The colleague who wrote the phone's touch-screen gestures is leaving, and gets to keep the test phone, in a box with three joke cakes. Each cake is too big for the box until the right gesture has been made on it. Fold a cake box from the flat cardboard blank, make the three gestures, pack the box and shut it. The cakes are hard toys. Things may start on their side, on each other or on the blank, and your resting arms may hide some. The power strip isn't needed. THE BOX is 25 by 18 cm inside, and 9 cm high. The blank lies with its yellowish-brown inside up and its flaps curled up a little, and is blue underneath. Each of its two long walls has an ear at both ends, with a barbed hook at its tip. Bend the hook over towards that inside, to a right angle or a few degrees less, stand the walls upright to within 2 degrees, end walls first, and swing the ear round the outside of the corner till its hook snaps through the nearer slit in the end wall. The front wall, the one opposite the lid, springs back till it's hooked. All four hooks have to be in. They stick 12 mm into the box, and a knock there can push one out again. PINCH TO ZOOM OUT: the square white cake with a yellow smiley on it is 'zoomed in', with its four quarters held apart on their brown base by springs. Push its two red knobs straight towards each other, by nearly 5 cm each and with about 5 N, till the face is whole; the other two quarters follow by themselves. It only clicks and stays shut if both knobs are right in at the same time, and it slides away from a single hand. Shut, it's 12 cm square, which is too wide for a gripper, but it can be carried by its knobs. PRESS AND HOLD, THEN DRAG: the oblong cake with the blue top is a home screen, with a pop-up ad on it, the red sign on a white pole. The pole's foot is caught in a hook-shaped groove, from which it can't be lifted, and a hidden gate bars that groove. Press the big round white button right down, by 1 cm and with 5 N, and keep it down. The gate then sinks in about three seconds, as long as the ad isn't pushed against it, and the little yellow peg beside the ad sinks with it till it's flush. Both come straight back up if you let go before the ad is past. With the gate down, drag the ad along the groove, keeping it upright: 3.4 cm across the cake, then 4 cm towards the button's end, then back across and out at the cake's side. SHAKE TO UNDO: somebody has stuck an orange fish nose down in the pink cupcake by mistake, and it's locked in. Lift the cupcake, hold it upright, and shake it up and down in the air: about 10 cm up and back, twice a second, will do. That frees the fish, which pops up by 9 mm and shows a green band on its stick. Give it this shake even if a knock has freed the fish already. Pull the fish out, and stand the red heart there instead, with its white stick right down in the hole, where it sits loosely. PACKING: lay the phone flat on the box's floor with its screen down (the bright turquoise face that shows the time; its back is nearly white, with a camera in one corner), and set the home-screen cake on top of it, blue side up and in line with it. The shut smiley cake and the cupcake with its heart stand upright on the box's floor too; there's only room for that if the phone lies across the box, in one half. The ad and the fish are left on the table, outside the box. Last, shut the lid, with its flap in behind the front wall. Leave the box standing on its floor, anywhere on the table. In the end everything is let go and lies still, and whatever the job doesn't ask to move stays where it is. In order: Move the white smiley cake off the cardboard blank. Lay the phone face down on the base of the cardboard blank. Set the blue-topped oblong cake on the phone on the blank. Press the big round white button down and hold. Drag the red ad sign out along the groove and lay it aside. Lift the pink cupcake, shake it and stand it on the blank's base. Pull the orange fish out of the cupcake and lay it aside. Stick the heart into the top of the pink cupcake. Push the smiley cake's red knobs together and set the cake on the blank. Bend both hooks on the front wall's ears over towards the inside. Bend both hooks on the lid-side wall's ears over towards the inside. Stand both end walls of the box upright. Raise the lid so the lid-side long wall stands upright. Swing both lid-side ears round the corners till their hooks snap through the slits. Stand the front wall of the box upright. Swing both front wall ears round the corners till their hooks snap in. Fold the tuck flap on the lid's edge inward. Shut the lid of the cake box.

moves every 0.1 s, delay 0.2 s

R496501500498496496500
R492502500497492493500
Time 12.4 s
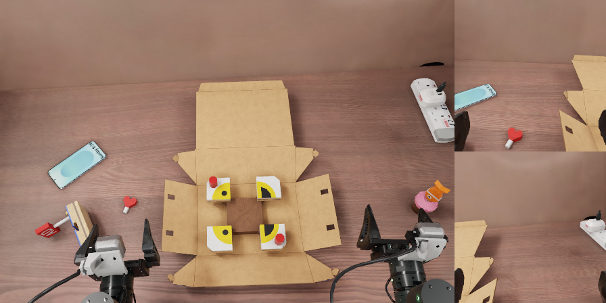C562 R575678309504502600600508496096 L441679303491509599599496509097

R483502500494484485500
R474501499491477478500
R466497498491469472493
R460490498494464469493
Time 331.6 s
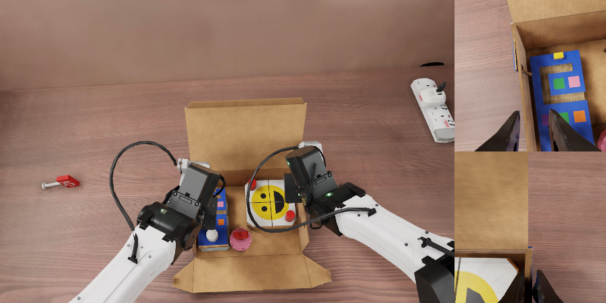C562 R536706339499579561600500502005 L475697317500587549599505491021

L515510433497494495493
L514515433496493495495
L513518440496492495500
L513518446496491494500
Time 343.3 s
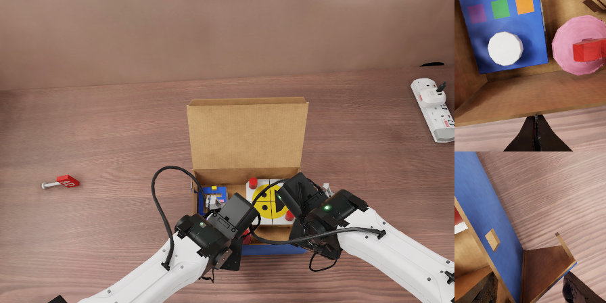C562 R540707302508598516593498463043 L487707296502598518599500486000

R494496501499471502495 L498502499
R494497500499477502500 L498502499
R494497499500485502500 L498502499
R494497498500489502500 L498502499
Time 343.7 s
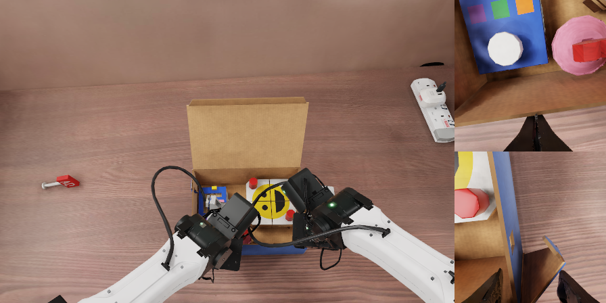C562 R539707304504599517599498490037 L487707296502598518599500486000

R495497497500493502500 L498502499
R495497497500494503500 L498502499
R494497497500495503500 L498502498
R495497497499495503500 L498502499
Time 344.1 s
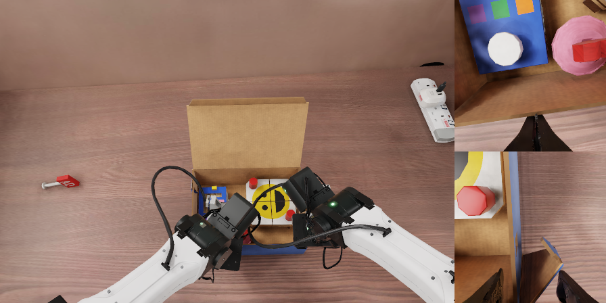C562 R539707304503599517600497497036 L487707296502598518599500486000

R495497497500495502500 L498502499
R495497498500495503500 L498502499
R495497498500495503500 L498501499
R494497497500495503500 L498502499
R495497497500496503500 L499501499
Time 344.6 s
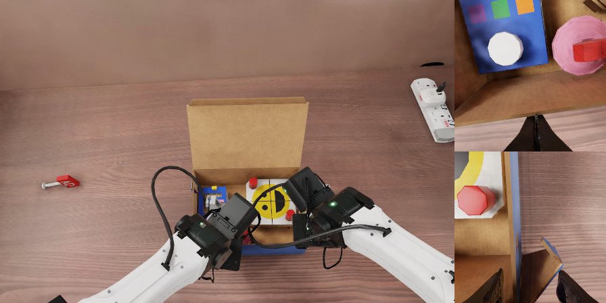C562 R539707304503599517600497497036 L487707296502598518599500486000

R495497497500496502500 L499501499
R495497497500496502500
R495497498500496503500 L499501499
R495497498500496503500
R492496496500494504500
R489495495500492505500
R490495495500493505500
R491495496499494505500
R494496497499496504500
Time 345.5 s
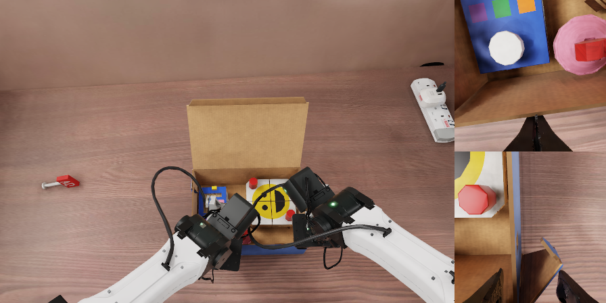C562 R539707304503599517600497499036 L487707296502598518599501486000

R496498498500498502500
R495497499500498503500
R495497499500498503500
R494498498500498503500
R494497498500498503500
R495498498500498503500
R495498498500498503500
R495498497500497503500
R495498497499498503500
R495498497499498503500
R495498497500498503500
R495498498500498503500
R495498497500498503500
R495498497499498503500
R493498498499498503491 L500500499
R490498500500498503491 L500500498
R488498502500498503488
R487498503499498503492
